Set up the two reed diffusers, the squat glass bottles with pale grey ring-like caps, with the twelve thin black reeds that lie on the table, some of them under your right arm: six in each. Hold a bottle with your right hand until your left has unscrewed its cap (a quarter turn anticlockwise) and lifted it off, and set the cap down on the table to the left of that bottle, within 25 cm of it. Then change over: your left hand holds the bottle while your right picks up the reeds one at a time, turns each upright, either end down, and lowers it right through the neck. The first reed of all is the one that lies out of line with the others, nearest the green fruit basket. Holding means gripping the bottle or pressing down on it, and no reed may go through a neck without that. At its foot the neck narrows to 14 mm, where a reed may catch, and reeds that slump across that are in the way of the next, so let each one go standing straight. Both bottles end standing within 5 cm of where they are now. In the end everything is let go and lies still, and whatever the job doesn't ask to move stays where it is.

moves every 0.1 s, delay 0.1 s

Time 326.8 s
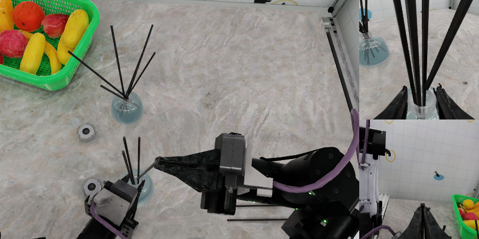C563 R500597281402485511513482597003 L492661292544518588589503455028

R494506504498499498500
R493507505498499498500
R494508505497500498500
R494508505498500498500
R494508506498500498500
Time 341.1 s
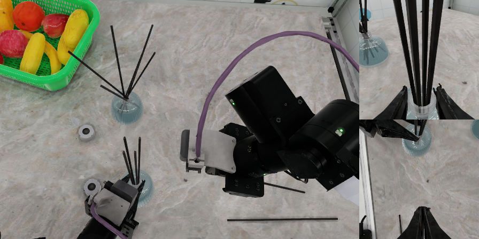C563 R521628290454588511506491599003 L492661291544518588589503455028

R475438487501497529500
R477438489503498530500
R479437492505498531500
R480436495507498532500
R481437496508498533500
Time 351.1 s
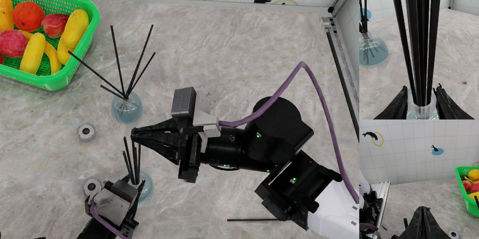C563 R491607295401505514514504599003 L492661291544518588589503455028

R497505506
R497504505
R499500504
R500499503
hold
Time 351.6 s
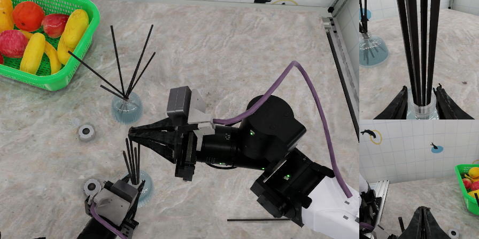C563 R490609296401506514514505599003 L492661291544518588589503455028

R500499502
R500499502
R500499502
R500499502
R500499502
R500499502
hold
R500499501500500500514
R500499501500500500510
R500499500500500500505
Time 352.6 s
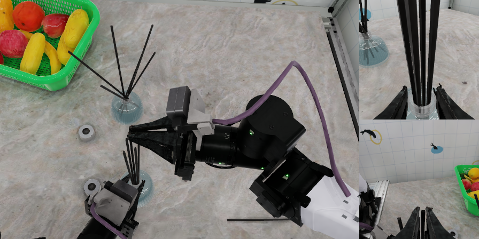C563 R490609296401506514514504599014 L492661292544518588589503455028

hold
hold
hold
hold
R516486496499500499500
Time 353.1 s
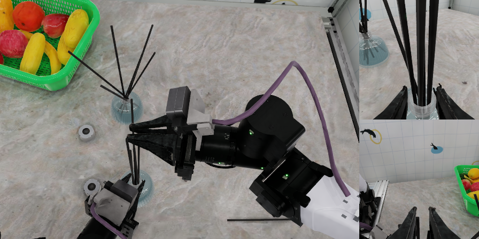C563 R490609296401506514514503599013 L492661291544518588589503455028

R532472491
R539473488499499494500
R537481484499497490500
R530501483496494485500
R529518484492494481500
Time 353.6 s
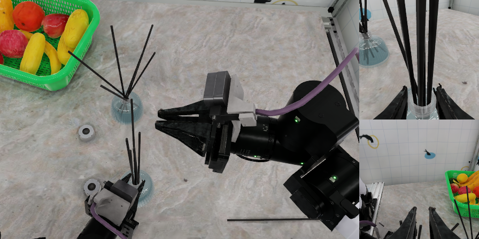C563 R501598297402507519518498598013 L492661291544518588589503455028

R530521483492494480500
R530516479493494481500
R530513476494493483500
R531513475494493483500
R531518474493493482500
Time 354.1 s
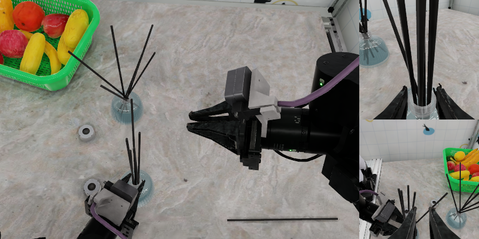C563 R514600297407531519518494598013 L492661291544518588589503455028

R531521474492493481500
R530532472490493478500
R531538470490493476500
R527546469491494474500
R525550470492496473500
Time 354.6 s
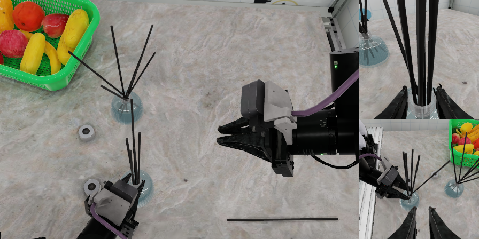C563 R524608294417554515512491599013 L492661291544518588589503455028

R518540475493497479500
R517544476492498479500
R517549475492498477500
R515544476492498480500
R517544477493499479500
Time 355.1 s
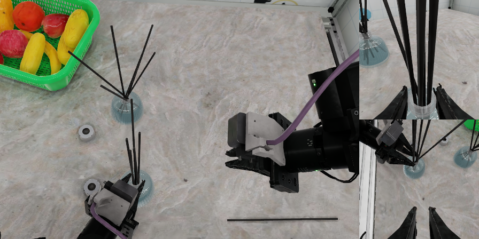C563 R529623290434574512506490599013 L492661291544518588589503455028

R519546478494500478500
R517541479494500481500
R518542480495501480500
R519543482496502478500
R517537483496502481500
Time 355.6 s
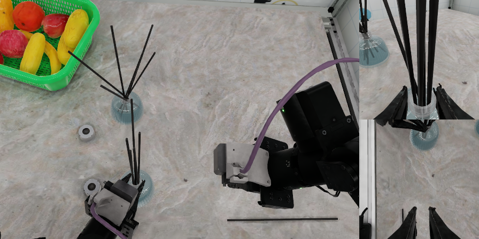C563 R533637285453588509500490600013 L492661291544518588589503455028

R519538486496503480500
R520541487497504479500
R517538486497503481500
R518541487496503479500
R518540490497504479500
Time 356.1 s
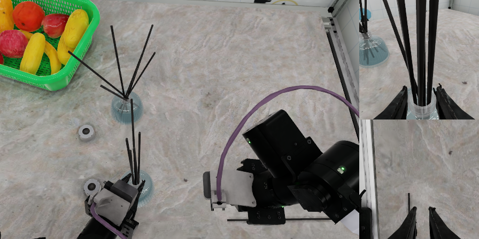C563 R537649281472596508496490599013 L492661291544518588589503455028

R518538490497504480500
R515535492498505485500
R512529495499505490500
R510527496498504493500
R509523495498504495500
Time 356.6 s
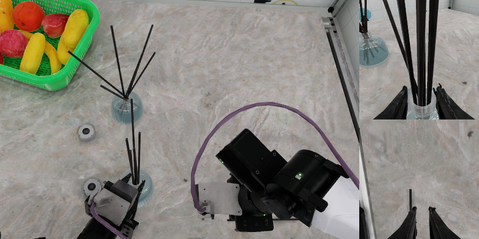C563 R539661281487599508494491599013 L492661292544518588589503455028

R508520494497503495500
R508518493497503496500
R508517492497502495500
R509517490497502495500
R509517490496502495500
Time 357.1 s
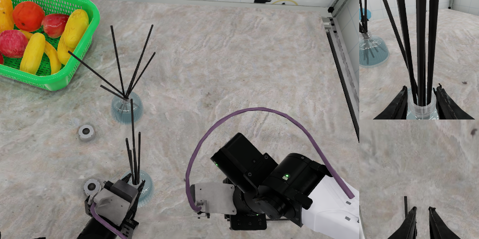C563 R538667282488599510495489599013 L492661292544518588589503455028

R510516490496502495500
R510513490496502495500
R511510489496502495500
R511509489496502495500
R512509488495502495500
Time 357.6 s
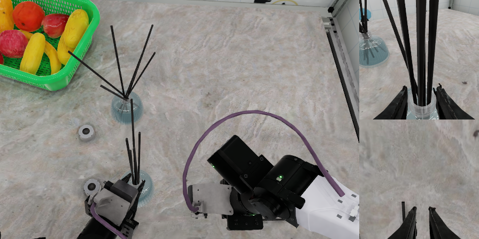C563 R537669283488599511495489599013 L492661292544518588589503455028

R512509487495502495500
R512509487495502495500
R512508487495502495500
R512508487495502495500
R513508487495502495500
R513509486495502495500
R513508486495502495500
R512508487495502495500
R512508487495502495500
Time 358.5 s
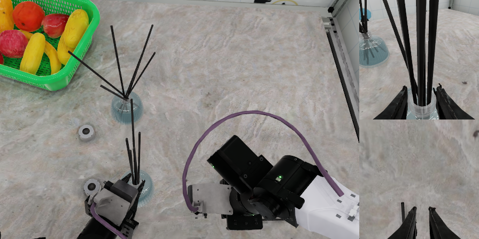C563 R537669283488599511495489599013 L492661292544518588589503455028

R512508487495502495500
R512508487495502495500
R512508487495502495500
R512508487495502495500
R510506489496502495500
R508504492497502496500
R507502493497501497500
R507502494497501497500
